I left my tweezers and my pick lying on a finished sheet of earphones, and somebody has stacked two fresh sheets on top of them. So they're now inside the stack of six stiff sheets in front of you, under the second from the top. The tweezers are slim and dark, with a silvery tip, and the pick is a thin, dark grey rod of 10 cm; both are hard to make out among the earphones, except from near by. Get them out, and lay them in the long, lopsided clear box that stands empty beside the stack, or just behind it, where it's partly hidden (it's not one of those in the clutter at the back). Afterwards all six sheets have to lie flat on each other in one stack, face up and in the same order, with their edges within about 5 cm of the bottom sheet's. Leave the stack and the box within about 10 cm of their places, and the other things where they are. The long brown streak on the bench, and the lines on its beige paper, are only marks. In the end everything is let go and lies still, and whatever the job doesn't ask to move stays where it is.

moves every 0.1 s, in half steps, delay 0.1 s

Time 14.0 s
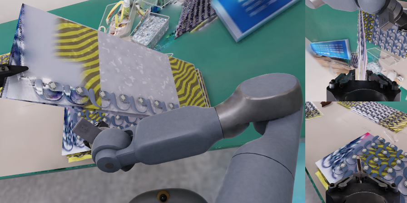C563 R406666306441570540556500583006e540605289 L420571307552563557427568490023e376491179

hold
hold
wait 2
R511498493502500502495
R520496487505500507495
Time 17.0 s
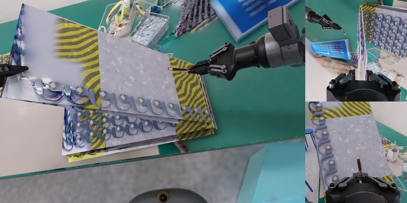C563 R497622332415549517520500598006e588571233 L420571307552563557427568490023e376491179

R477520634499500490495
R471526631497498490495e441574629
R462530628499496490495e425568631
R456540623497496492495
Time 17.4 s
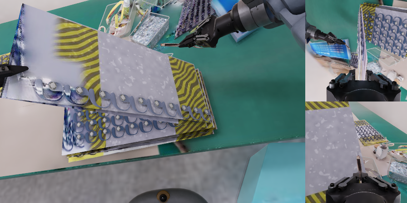C563 R491627358419556515517499599006e578584259 L420571307552563557427568490023e376491179

R448552610495496489495
R441554605495494489495
R433568585496494487495
R427574574496496487495
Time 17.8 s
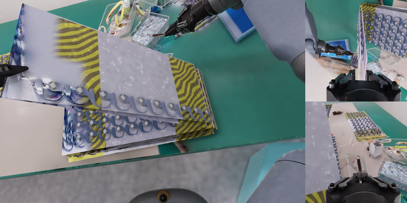C563 R479638378423563509511500599006e559590282 L420571307552563557427568490023e376491179

R422584553493498489495
R418590539493498489495
R418594521493500489495
R416592506492502489495
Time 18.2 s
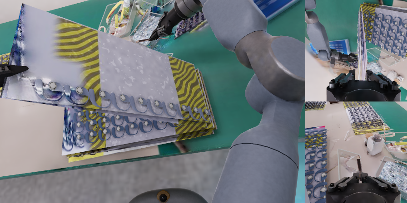C563 R461655388428569505509502600006e537593296 L420571307552563557427568490023e376491179

R430584494491504491495
R439576487493504493495
R463554489495504495495
R473538488
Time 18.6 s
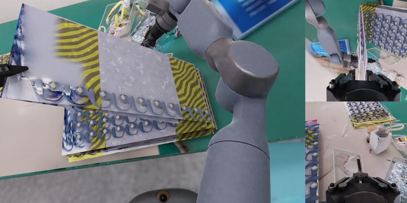C563 R447669388432573503511505599006e525597299 L420571307552563557427568490023e376491179

R491518495
R497512495
R501506496
R501506496
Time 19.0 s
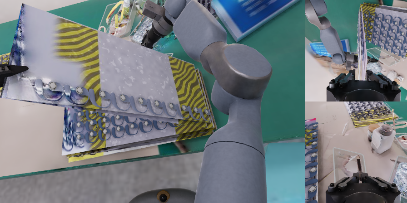C563 R445672387432574503512506599006e523598299 L420571307552563557427568490023e376491179

R501506496
R500506498
R500504498
hold
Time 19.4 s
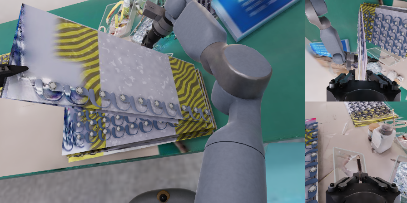C563 R445672387433574503512506599006e523598299 L420571307552563557427568490023e376491179

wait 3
R500508498
R501516496
R499536490
R498550486
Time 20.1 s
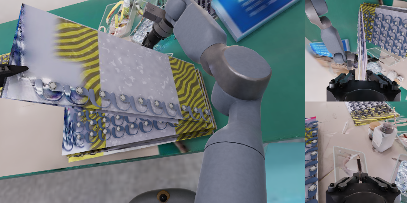C563 R445675386433574503512506599006e523600299 L420571307552563557427568490023e376491179

R497558481
R496556483
R498544488
R499536492
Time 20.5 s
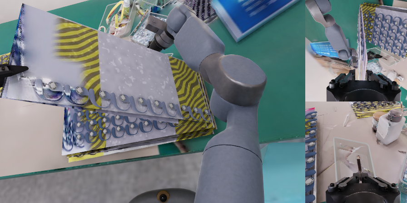C563 R445685383433574503511506599006e522604297 L420571307552563557427568490023e376491179

R499520496
R498512498
R498504500500500500514
R498502500500500500512
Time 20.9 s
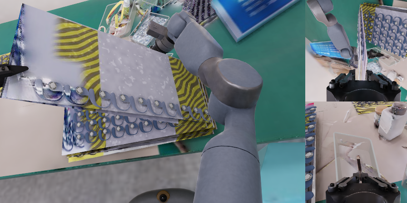C563 R445689382433574503512507599006e521606297 L420571307552563557427568490023e376491179

R500500500500500500510
hold
hold
hold
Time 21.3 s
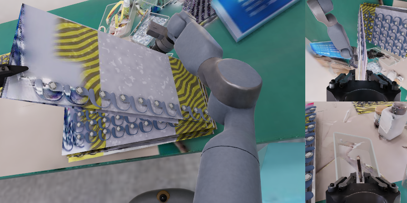C563 R444689382433574503512507599017e521606297 L420571307552563557427568490023e375491179

hold
R502490502
R503482505
R512456514 Le456516498
R519436521 Le446518498
R540412532506500501500
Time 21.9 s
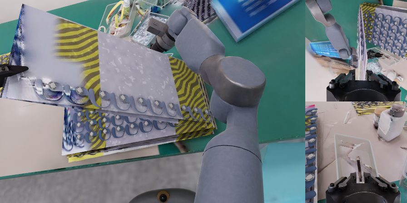C563 R446685383433574502512507599017e523604297 L420571307552564557427568490023e372492179

R556400534506500503500
R579396529507500505500 Le464514499
R590398523507500505500 Le454518499
R605410501507500505500
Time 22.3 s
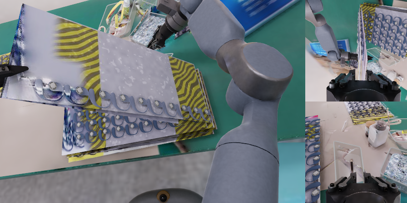C563 R460667388432573505511504599017e533596297 L420571307552564557427568490023e368494179

R603414486507502509500
R605430458507504509500
R598440437507504511500 Le462518501
R587454411505504511500 Le457520502
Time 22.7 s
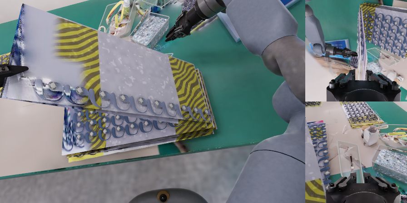C563 R482651384428569510514500599017e553592286 L420571307552564557427568490023e365495179

R577460398503506510500
R567472384503510510500e604498363
R560480377503514510500e594486352
R547492367501516508500 Le467516501
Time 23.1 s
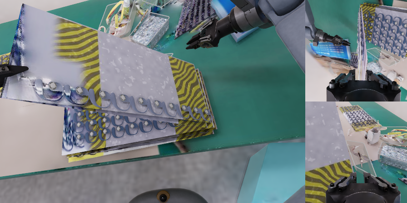C563 R500644364424562518523499597017e575589261 L420571307552564557427568490023e361497180

R540498362501518506500 Le461520503
R529508357503518507500
R525518354501518506500
R514530348499516508500
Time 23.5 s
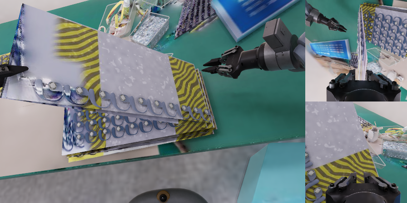C563 R510643339424557532538498593017e588572232 L420571307552564557427568490023e357499180

R509534352499514508500 Le471516504
R499544354501506510500e480388469 Le467518503
R494550360503500510500e482420497
R476564371500498512500
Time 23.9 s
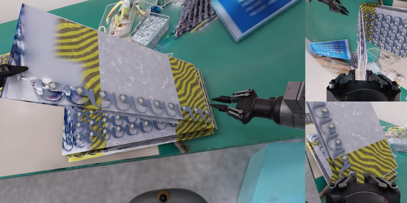C563 R513649312424551540545497589017e587549218 L420571307552563557427568490023e354500180

R461566389500498512500
R438558423501510510500 L504496501e479512505
R426550449499520506500 L508492501500500502490e481510507
R417528476497534504500 L520482503499500506490
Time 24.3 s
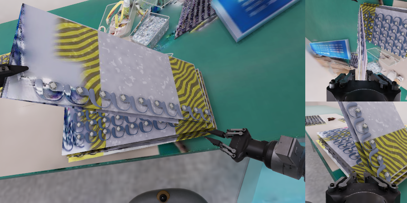C563 R505662293423546545549498587017e587549222 L421571307551564557427568490023e353500181

R420514497496544501500 L530474504499500508490
R422500507496548501500 L534472505499500510490
R430496512494550499500 L532474505499500508490e512488516
R437496517492548499500 L524480503499500506490e492498517
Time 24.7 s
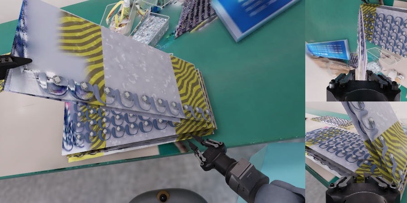C563 R493666295443548567575498566017e588560225 L427566308548567557424564489023e359497182

R439494520492548501500 L516486502499500504490
R450498525490548501500 L508492501
R452500527488548500500
R463500535490542501500 Le477510509
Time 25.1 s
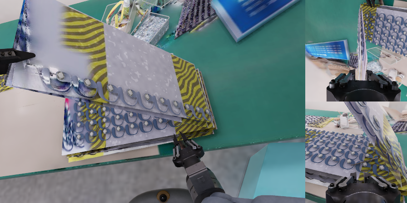C563 R485668300472555579594499534017e586587232 L430564308546568557422562489023e358496184

R467500534492536501500e436650513 Le472512510
R484502528494526499500e448608497
R492508515494518501500
R501504510498510500500
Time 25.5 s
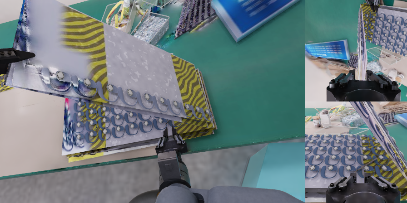C563 R480668305491560580599499512017e576613235 L430564308546568557422562489023e356497185

R499500504
hold
hold
hold
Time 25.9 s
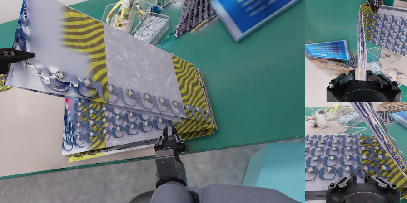C563 R480669306493560580600499509017e574616236 L430564308546568557422562489023e356498185

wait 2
R499504508498504500500
R500506512494508501500
R499508524492514501506
R499508534490518501506e452562497
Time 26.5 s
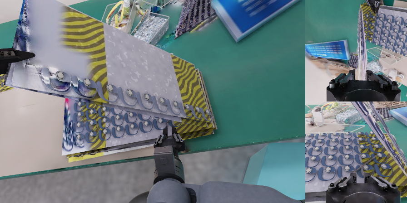C563 R480670307497563578600500504018e571619236 L430564308546568557422562489023e355498185

R497512534492514501505e455556488
R503518523494512499500
R502518514496506499500
R500516512
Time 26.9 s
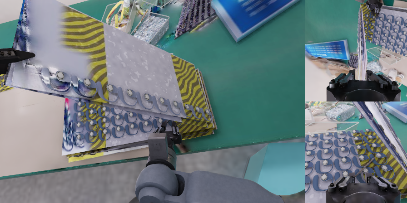C563 R480673312504567574600500495023e564628235 L430564308546568557422562489023e355498185

R507508505502502500500e494512469
R514504498502504498500e494516459
R521508483498508500500
R527504482498508500500
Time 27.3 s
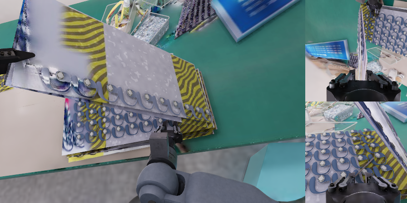C563 R482674313506566575600500493023e563630231 L430564308546568557422562489023e355498185

R531504480498510500500
R533504482498510500500e498508445
R524504487498508500500e492514440
R516504488
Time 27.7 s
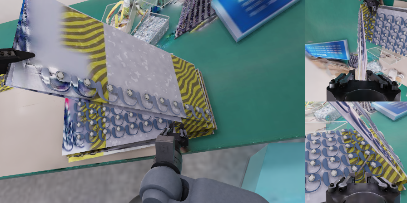C563 R488674310511566574599500486023e564630225 L430564308546568557422562489023e355498185

R509504495
R505504497e498502486
R500504498e496506487
R501504496
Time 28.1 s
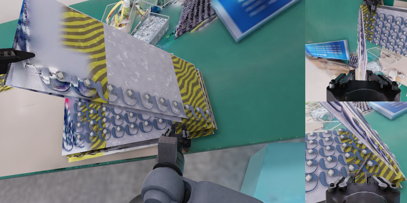C563 R489674309511567574599500485023e563631221 L430564308546568557422562489023e355498185

R500504498
R500504498
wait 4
R500502500500506502500
R500502502497510504500
R501500506497518506500e440550455
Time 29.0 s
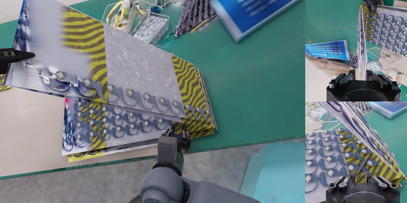C563 R489674309513567573598501483023e560633218 L430564308546568557422562489023e355498185

R503500508497524508500e392576410
R507502509495530509495
R507502509495532509495
R507504509497524506495e381542445
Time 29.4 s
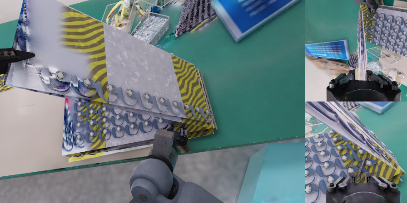C563 R490674311521570568594505466021e542645206 L430564308546568557422562489023e355498185

R505506505497518506500
R504506503497510504500
R502508502
R502506502500500498483
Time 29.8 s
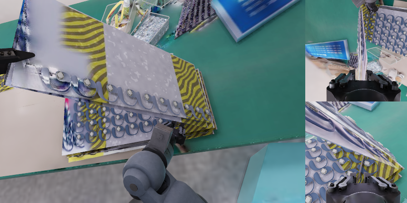C563 R490674312526572565590507457018e527650199 L430564308546568557422562489023e355498185

R502506502500500498483e486500488
R498504500500500500490e484502488
R496504499
R496504499
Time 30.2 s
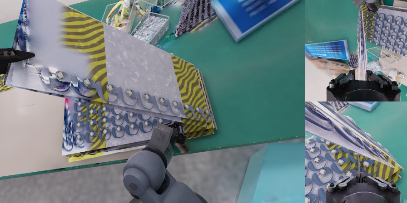C563 R491675312527571565590506456003e525650198 L430564308546568557422562489023e355498185

R496504499
R496500497500496502498
R494496497500494500498
R493490493502486498498
R491484493504480499498
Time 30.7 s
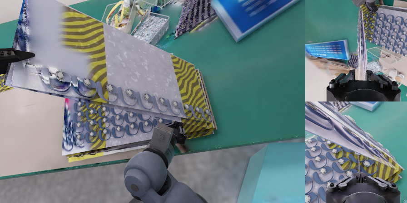C563 R490675312524571566591506460003e528649197 L430564308546568557422562489023e355498185

R493480489507474497498
R493476489507470495498e570462480
R494478487507468493498e575456484
R495478489509470493498
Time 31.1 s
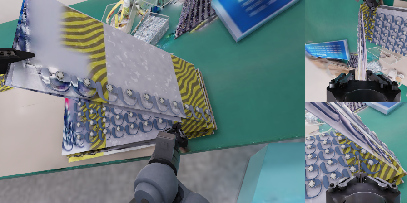C563 R488673309512569571598505479003e540643194 L430564308546568557422562489023e355498185

R497482493507478495498
R497486495505486497498
R498488502504494499498e528484514
R501490504e516492512
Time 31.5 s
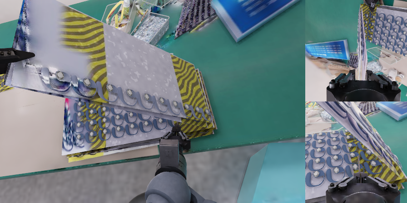C563 R487671307504567574600502493003e552636194 L430564308546568557422562489023e355498185

R501488506
R501488506
R499488506
R499492506
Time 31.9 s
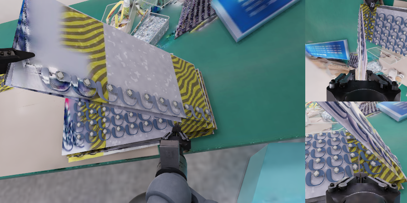C563 R487671307504566575600502493003e554635195 L430564308546568557422562489023e355498185

R499496504
hold
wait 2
R500498498504496501498
R501496494506490499498
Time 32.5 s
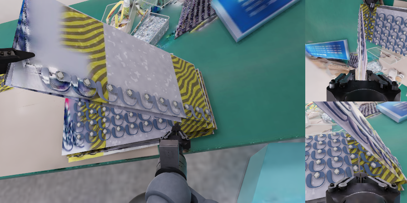C563 R487670308503565576600502494003e555634195 L430564308546568557422562489023e355498185

R502498484510480497498
R503496480514472500498 Le485506508
R506496471514462500498e616356521 Le480508509
R508492469516456498498
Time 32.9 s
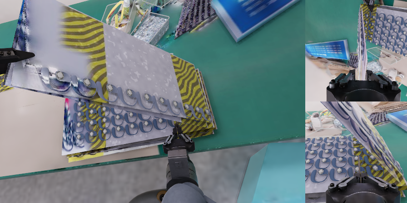C563 R486668306490557581599503510003e569618197 L430564308546568557422562489023e354498186

R508490469516454498498
R508494469512452500498
R510492469508450499498
R512490469506450499498
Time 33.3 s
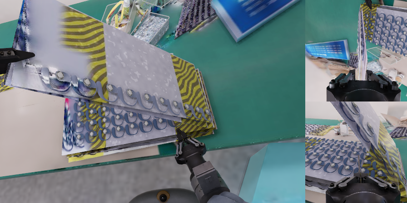C563 R486663301462547580591502542003e586582214 L430564308546568557422562489023e353499186

R508488471502448498498 Le482508510
R508490471501448496498 Le480510509
R514484474501448494498
R519478480501450496498
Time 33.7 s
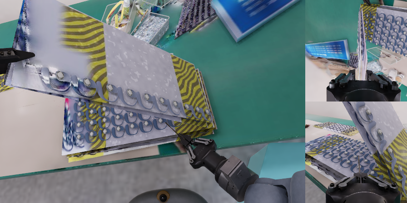C563 R486659295435544561569501573003e581548250 L430564308546568557422562489023e351500187

R522470485501450494498e477420480 L492508499
R526464490501452494498 L484514498501500496490
R529448498502452498498 L464528495501500490490e437548499
R533440499504452499498e505462436 L452540493502500488490e418570496
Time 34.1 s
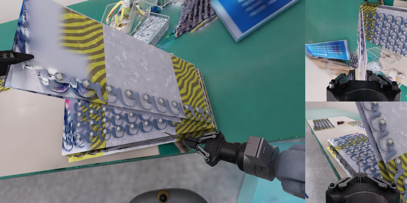C563 R489652289417546532537502593003e575532251 L427566308548567557423563489023e347503187

R538426518506458501498 L441556490501500482490
R538416528504460503498 L431566488503500480490
R528418557506470503498e508500473 L429576486501500476490
R517426581504480501498e522524475 L432578484501500476490e433644460
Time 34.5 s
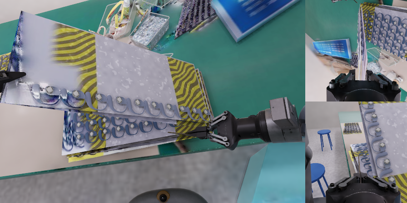C563 R494637290410544506507501600003e574526243 L414577307556559558432573491023e330522183

R492446602505492497498 L437580487501500476490e470600453
R477464618505500493498 L441582488503500476490
R461490616501502492498e510552546 L441586488501498476490
R453506619499504490498e494540570 L441588490499498476490
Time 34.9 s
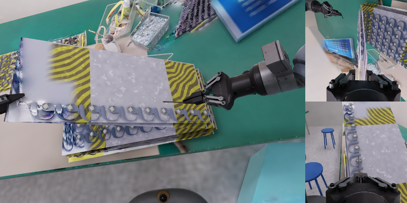C563 R491627310412547501501499600003e576531245 L400594304565548559444583493023e323540176

R447514618499508490498 L445590492501500476490
R443522615500506488498 L448594495501500476490
R444532609497506490498 L452596495501498476490e473520547
R442538611499506490498e435518602 L454600495501498478490e469526558
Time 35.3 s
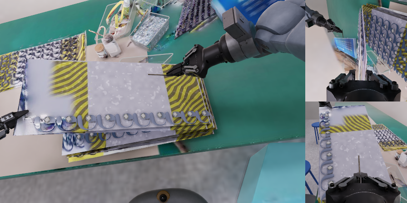C563 R480630334415553505506499600003e569534263 L389612302572535560459591495023e320545178

R442544607499504490498e434530596 L458606496501498478490
R439546604497504492498 L460608496501500478490
R437556600497502490498 L466610497501500478490
R436564596497502490498 L468610499501498478490
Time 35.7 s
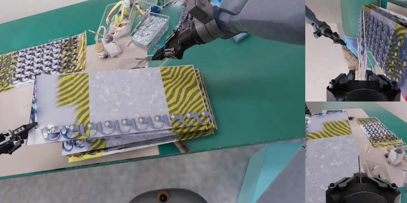C563 R468638355419559507508500600003e554538283 L380632301576522561475597498023e314554190

R435574586496500487498 L474610500501498478490
R434582578494498485498 L478610499501500480490
R434588569492498483498 L484600500501500482490
R435594561492498483498e402594553 L486592500500500484490
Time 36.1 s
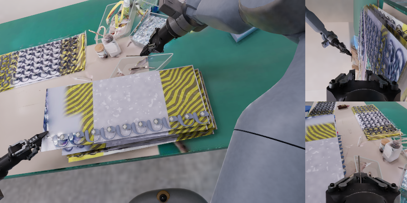C563 R454653371426567503507503600003e534549298 L375653301579508561491600499023e311572204

R443588546494496483498e412594538 L490576501502500488490
R452578538494496485498 L494562501501500492490
R468554528495498489498 L498544502499500494490e509550507
R479536521499500494498 L500532500e508540499
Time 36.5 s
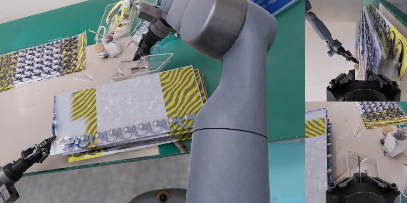C563 R442670378434575497504508600003e516565306 L374666301579500561500600500023e312586211

R494516513 L500520500500500498490
R497508504 L504514501
L506508501
R500504498 L506504501
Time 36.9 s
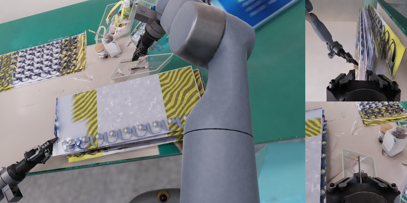C563 R440673381435576497505508600003e511570307 L373669300579499561501600500023e313591211

L506502501
L508502501
L508502501
L508502501
L506500501
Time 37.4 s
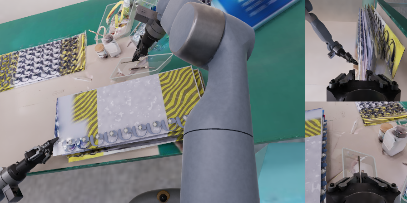C563 R441673381435576497505508600003e511570307 L373670301579499561501600500023e313591211

hold
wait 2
R498508498
R498516498
R497534495
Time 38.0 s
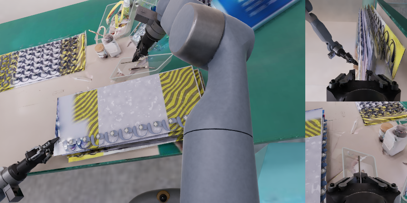C563 R440674380435576497505508600003e511571307 L373670301579499561501600500023e313591212

R497546495
R497556493
R499556496
R498544498
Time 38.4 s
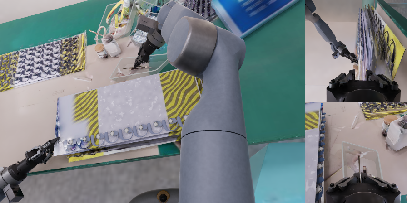C563 R439683379435576497505508600003e509578307 L373670301579499561501600500023e313591212

R500532500
R500518502
R500510500
R500502500500500500514
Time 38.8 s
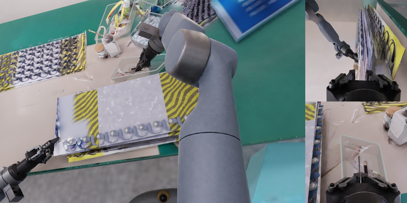C563 R439689378435576497505508600003e507584306 L373670301579499561501600500023e313591212

R500500502500500500511e508508497
R500500502500500500508e508508497
hold
hold
